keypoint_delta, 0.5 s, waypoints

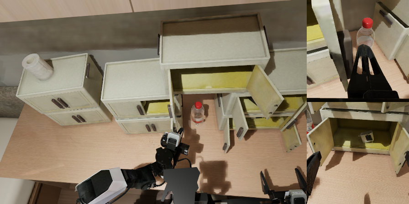R 318 850 140, -5 6 100, 100 -4 5, 111. L -18 783 298, 37 22 90, 93 0 -38, 0. Camera 1059, -14 87 48, 99 16 0

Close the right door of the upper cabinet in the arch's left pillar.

L426488526496498502495498501
